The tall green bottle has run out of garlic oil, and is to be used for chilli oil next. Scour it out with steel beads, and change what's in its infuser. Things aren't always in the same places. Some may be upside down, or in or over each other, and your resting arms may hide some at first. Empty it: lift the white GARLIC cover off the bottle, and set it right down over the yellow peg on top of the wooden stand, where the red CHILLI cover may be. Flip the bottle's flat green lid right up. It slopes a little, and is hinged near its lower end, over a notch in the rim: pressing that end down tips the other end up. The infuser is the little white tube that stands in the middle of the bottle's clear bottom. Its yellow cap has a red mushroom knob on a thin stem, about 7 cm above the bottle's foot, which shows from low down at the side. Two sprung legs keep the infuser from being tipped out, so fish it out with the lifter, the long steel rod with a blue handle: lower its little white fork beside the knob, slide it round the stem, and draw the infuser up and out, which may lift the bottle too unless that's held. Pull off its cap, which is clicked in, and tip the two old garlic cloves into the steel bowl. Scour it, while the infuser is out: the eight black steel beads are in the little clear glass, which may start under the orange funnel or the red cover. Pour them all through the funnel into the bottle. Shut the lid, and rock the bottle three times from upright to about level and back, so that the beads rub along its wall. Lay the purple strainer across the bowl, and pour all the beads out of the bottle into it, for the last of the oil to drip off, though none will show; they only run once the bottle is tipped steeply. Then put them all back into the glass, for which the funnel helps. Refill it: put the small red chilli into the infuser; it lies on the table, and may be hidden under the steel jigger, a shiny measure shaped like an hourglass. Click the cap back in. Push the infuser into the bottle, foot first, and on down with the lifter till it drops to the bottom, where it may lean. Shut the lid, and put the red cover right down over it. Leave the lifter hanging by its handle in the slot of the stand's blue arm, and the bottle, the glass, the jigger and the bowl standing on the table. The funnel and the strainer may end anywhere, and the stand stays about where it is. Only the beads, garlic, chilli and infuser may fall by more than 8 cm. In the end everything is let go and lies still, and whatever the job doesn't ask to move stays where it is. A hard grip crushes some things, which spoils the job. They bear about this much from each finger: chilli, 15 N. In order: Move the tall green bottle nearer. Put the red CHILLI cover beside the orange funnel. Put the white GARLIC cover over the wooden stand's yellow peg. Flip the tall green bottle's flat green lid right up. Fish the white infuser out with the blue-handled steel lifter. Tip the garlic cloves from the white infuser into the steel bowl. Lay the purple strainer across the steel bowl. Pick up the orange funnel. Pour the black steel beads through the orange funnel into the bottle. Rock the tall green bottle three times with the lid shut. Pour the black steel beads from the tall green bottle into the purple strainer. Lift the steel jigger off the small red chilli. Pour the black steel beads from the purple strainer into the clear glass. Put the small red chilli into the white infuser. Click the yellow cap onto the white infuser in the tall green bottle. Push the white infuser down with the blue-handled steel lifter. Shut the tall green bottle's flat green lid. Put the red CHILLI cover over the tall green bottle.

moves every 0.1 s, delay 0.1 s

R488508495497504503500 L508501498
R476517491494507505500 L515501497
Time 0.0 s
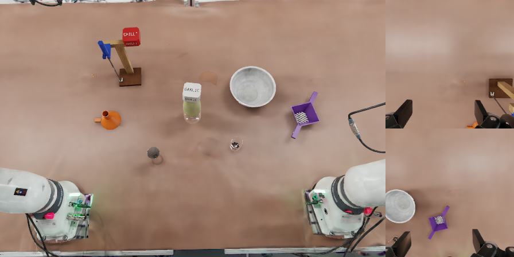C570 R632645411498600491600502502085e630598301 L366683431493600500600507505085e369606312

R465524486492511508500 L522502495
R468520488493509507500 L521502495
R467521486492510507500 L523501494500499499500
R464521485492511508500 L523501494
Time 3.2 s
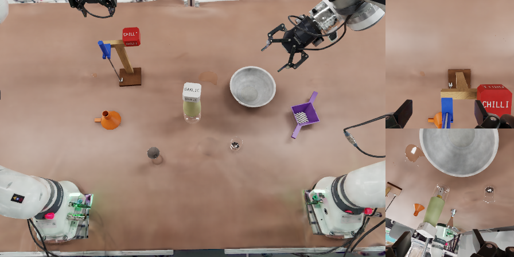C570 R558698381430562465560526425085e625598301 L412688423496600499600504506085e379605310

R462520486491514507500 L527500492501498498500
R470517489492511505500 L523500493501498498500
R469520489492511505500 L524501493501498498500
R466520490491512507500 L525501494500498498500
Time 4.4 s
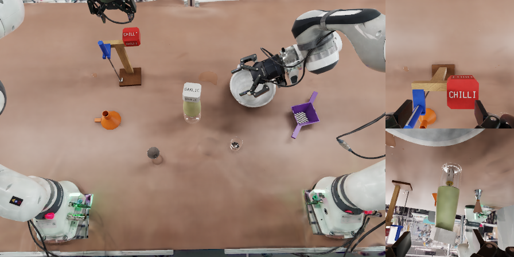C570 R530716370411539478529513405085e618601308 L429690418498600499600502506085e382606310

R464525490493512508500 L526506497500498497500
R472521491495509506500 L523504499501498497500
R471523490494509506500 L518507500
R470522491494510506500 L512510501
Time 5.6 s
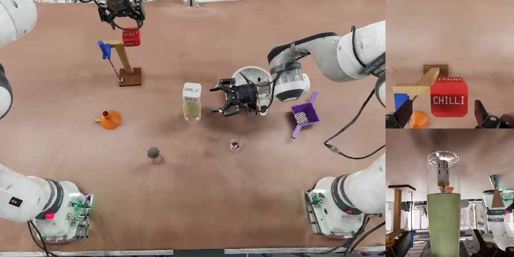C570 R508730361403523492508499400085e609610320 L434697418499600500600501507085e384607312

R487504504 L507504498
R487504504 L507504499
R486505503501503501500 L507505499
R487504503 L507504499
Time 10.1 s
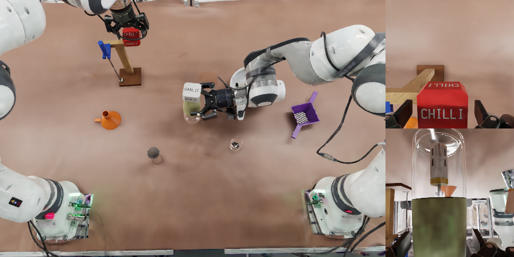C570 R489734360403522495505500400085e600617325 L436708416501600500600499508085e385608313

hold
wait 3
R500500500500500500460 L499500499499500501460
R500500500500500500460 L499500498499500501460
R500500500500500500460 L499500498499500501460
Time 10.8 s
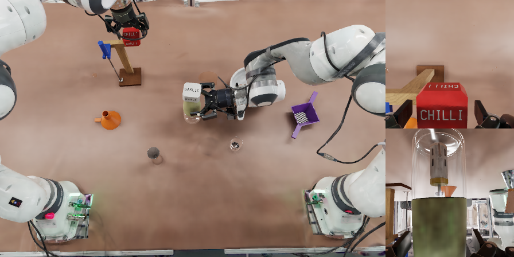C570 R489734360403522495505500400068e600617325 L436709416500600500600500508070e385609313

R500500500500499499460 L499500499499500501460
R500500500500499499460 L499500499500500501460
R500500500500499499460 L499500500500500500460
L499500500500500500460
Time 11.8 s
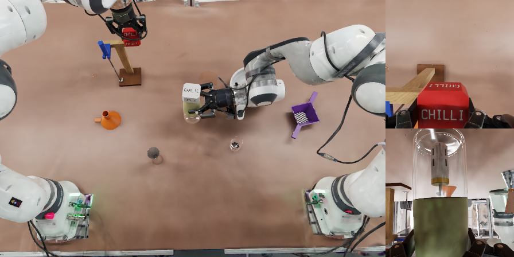C570 R488734360403523494506500400068e600617324 L436708416500600499600500509062e385609313

R501479500 L500456500
R502479500 L500460500
R502472499 L499457495
R500465496498500503490 L499456490
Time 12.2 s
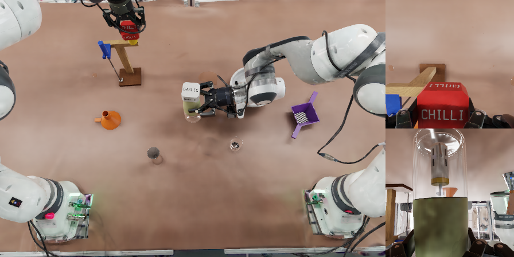C570 R489733361403525495506502400068e600615323 L436698417500600499600500509062e385608312

R500461494498500503490 L499453487500499500490
R496464492498497503490 L498463473501497500490
R493469489498495502490 L497474461501495500490
R490474489498493502490 L495486450501495500490
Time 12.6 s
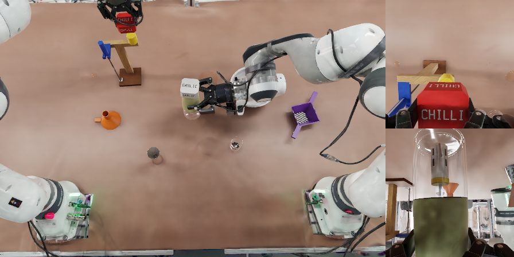C570 R487727362403525493507501400068e601614321 L436687414500600499599500511062e383605308

R491479491498495503490 L493495456500496500490
R488480493498495503490 L485500453501496500490
R486481493498494503490 L479503453501495499490
R483481492497493503490 L475505450502495499490
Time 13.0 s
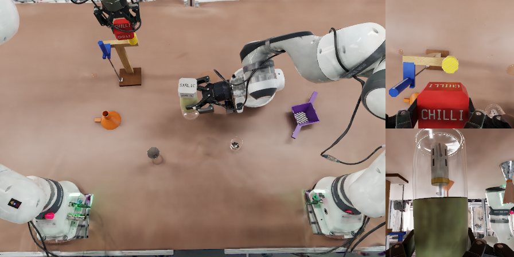C570 R485725360404525488512502401068e601613320 L434685403498600498599502516062e380601299

R485483494497494503490 L480504459502496498490
R483486494497494503490 L476507460503496498490
R482489494497493503490 L472510461503495497490
R480490494497492503490 L467513459503495497490
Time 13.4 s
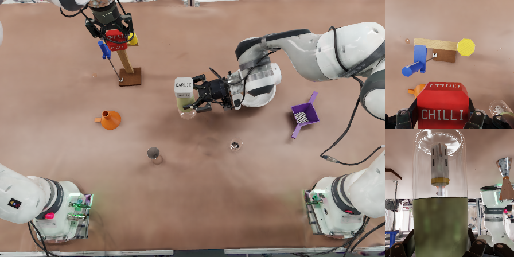C570 R482723359405526483518502402068e600614321 L429687393497600498598503520062e376597290

R482490495497494503490 L473511466502496497490
R481490495496494503490 L471513467502496497490
R481490494496493503490 L470516468503495498490
R480489493496492503490 L467521467503495498490
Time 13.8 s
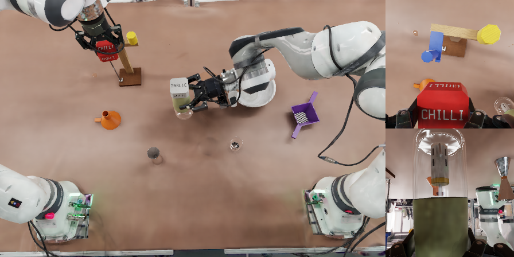C570 R478723359406526477524502403068e599616323 L420691385498600497597503524062e371595282

R483488494497493504490 L474517472503496498490
R482488494496493504490 L472520474503496498490
R482488494496492504490 L470522476503496498490
R480488493496491504490 L466527476503496498490
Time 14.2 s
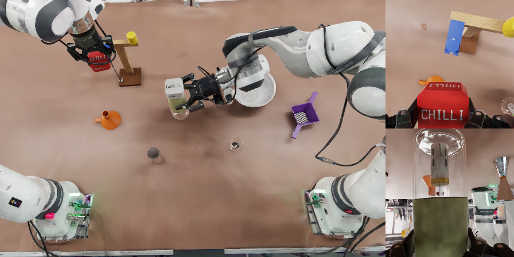C570 R474723358408526471530502405068e597618324 L412697379498600497596503528062e368595276

R484487494496493504490 L473522479503497498490
R483488494496493504490 L472524481504498498490
R483488493495492503490 L472526482504498498490
R481487492495491503490 L468531483504498498490
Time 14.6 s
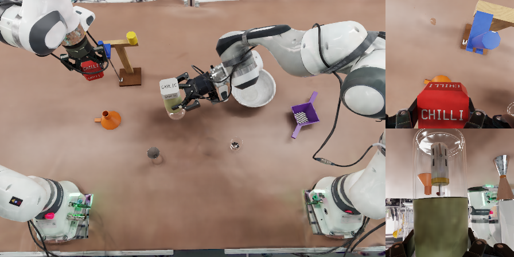C570 R470723357410526466536502407068e595621326 L405704375499600497594502533062e366594273

R484487493495493503490 L474525485504499499490
R484488493496493504490 L474528487504500499490
R484490492496492504490 L474530489504501499490
R483490492495491503490 L471535490504501499490
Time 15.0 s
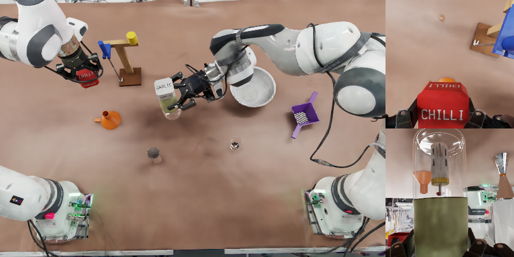C570 R466722357412526461541503409068e592624327 L398713373499600497593502537062e365594272

R486490493495492503490 L475528491503501500490
R485490494495492503490 L476532494503501500490
R484490493495492503490 L476535497503501501490
R483490492495491503490 L475542499503501501490
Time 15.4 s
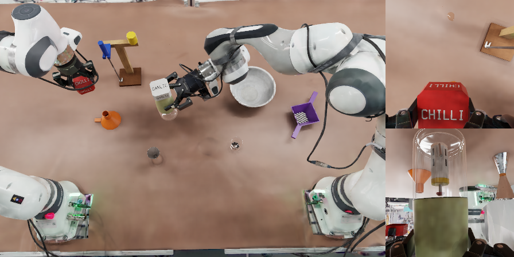C570 R462723356414526455547502412068e590628329 L391721371501600498592500540062e365594274

R486490493495492503490 L479536498502502501490
R490494493495494503490 L479539500502503501490
R494499494495496502490 L480541502502502501490
R497502494495497502490 L479545504
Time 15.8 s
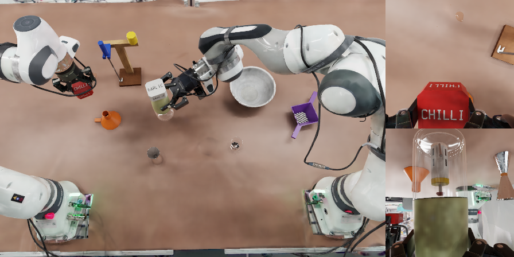C570 R459724356416526452550502414068e588631331 L386731372500600499591500542062e366595280

R498499494495497502490 L483537502
R498500493496497503490 L483539501501502501490
R498500493496497503490 L484540502
R498502493496497503490 L484543503502501500490
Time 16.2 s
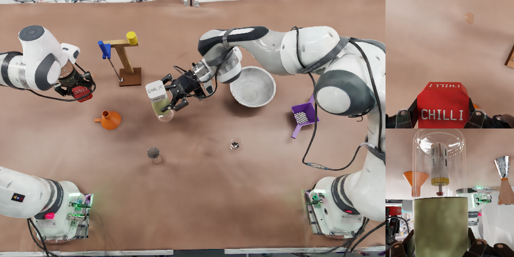C570 R459728356416526452550501414068e587633332 L381743373499600498590502543062e368597290

R498504493497497503490 L487546502
R498505493497497503490 L491545500
R498504494498497504490 L495540499
R498500494498497504490 L497528499
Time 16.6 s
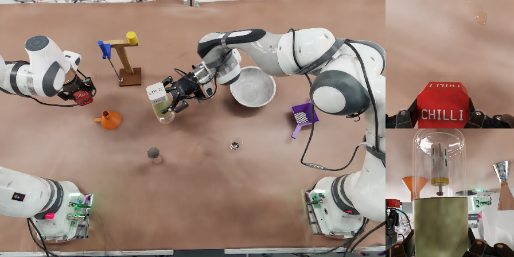C570 R459732356417526451550499414068e586636333 L377755374498600499590502544062e371600300

R498498494498497504490 L499522500501502499490
R498496494498497504490 L501517501502502498490
R498495493498497504490 L502514501502503498490
R498496493499497504490 L502513500502503498490
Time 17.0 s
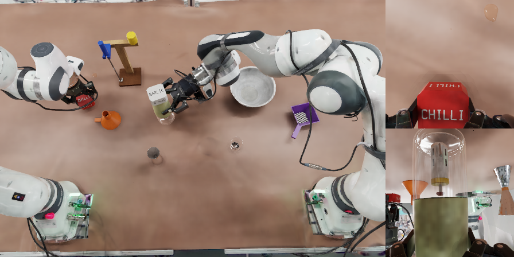C570 R459734356417526451550499414068e586637333 L376761374498600498590502544062e372603307

R498497493499497504490 L502513499502503499490
R498498493499497504490 L502510500502502499490
R498499493499497504490 L503510499502502498490
R498501493499497504490 L503510499502502498490
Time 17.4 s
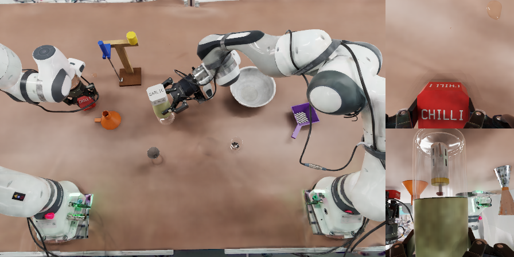C570 R459734356417525451550499414068e586637334 L376764374498600498590502544062e373605310

R498502493499497504490 L503510499502502498490
R498502493499497504490 L502508499502503499490
R498502493499497504490 L502505499502503499490
R498502492499497504490 L503503499502503499490
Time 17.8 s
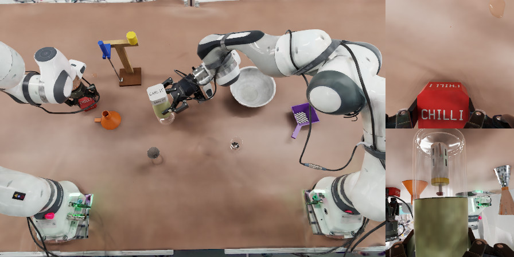C570 R459734356417525451550499414068e586638334 L376766374498600498590502544062e373606312

R498502492499497503490 L503501499502503499490
R498502492499497503490 L503500499502503498490
R498502493499498503490 L503500498502503498490
R498502493 L502501497
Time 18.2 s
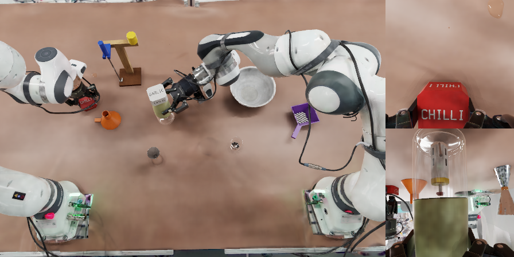C570 R459734356417523450552500414068e585638334 L377767375499600499591501542062e373606312

R499502494 L500501496
R500503495 L499501495
R500503495 L499500495
R500503496 L499500495
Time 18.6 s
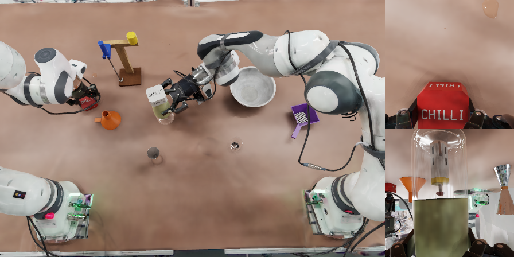C570 R459733355417522449553501415068e585639334 L377767375500600500591500542062e373606312

R500503496 L499500495
R500503496 L499500495
R500503496 L499500495
R500503496 L499500495
R500503496 L499500495
R500503496 L499500495
R500503496 L499500495
R500503496499500499514 L499500495500500500524
R500503496499500499512 L499500495500500500524
R500503496499500499512 L499500495500500500524
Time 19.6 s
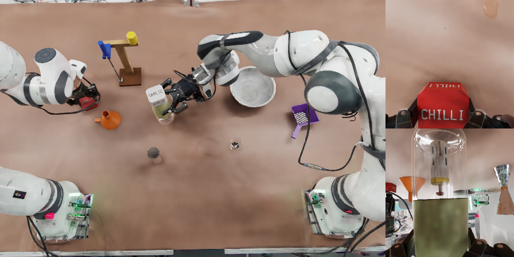C570 R459734355417522449553501415073e585639334 L377767375500600500591500541066e373606312

R500502497499500499507 L499500495500499500519
R502498503 L500499497500499500506
R503493508
R503492509 L501498501
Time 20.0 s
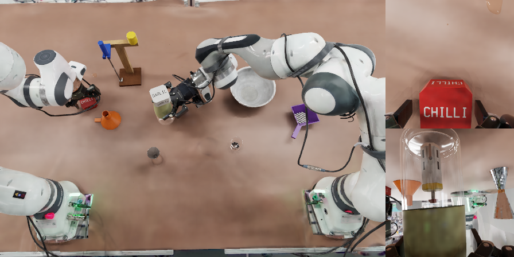C570 R458736353418522448554500416080e584640334 L377767374500600500591500542085e373606312

R502492506 L501498501
R502492503 L501498501
R502494502 L501498501
R502496501 L501498501
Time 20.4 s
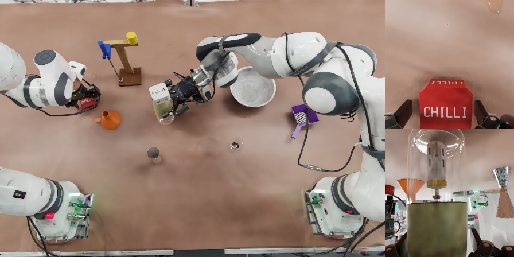C570 R458735354417522448553501415080e584640334 L377767374500600500591500542085e373606312

R502498499 L501498501
R502500498 L501483501
R502500497 L501468501
R502500497 L501454500
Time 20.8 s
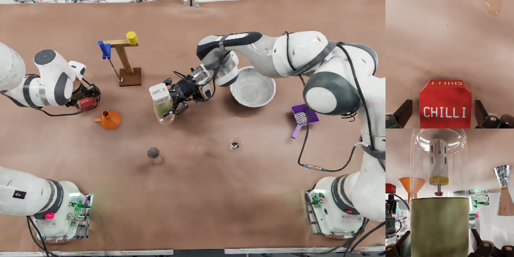C570 R458734355417522449553500415080e585640334 L377765375500600501591499542085e372605310

R501499498 L500459497
L498456494
L497456491
L496453490498500502500
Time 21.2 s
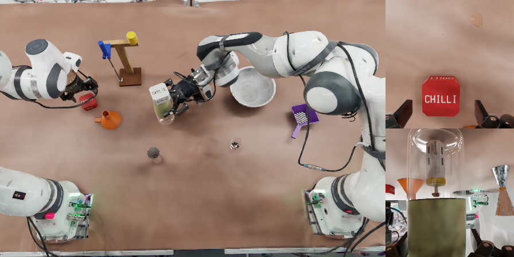C570 R459734354417523448553500415080e585639334 L378753376502600501591498542085e370600300

L496463491498500502500
L499461492498501502500
L503460491497501502500
L506456491496501502500
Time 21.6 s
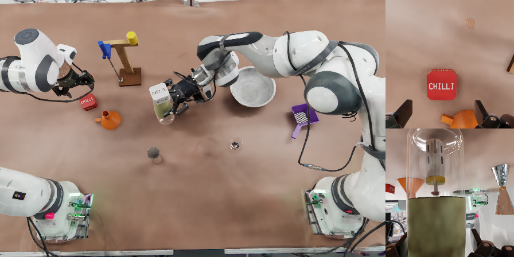C570 R459734354417522448553500415080e585639334 L380741375503600500591497541085e368596289

L504465494497501503500
L508464497498500503500
L513464497498500503500
L519461496497501503500
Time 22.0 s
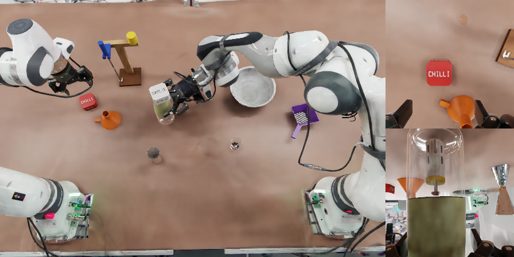C570 R459734354417522448553500415080e585639334 L384731373504600498591497541085e366595280

L515468498497501503500
L518468498497500503500
L521469497497500503500
L527467496497500503500
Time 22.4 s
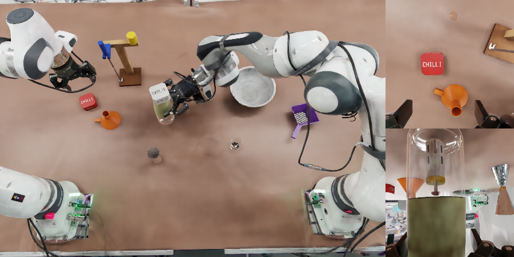C570 R459734354417522448553500415080e585639334 L390722372504600496592498540085e365594274

L521474498498500503500
L525474497498499502500
L527474496497499502500
L533472495497499501500
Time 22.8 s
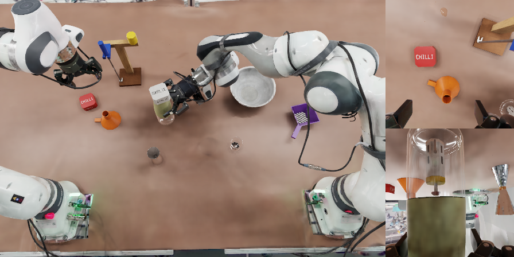C570 R459734354417522448553500415080e585639334 L399715370503600495592499538085e365594271

L527477497497499501500
L530477497497499501500
L532478496497498501500
L537476495497498501500
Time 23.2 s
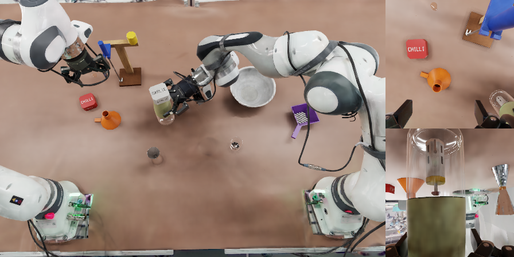C570 R459734354417522448553500415080e585639334 L409708369504600494593498538085e366594270

L529481497497498501500
L531482496497499502500
L534483496497499502500
L540482496496498501500
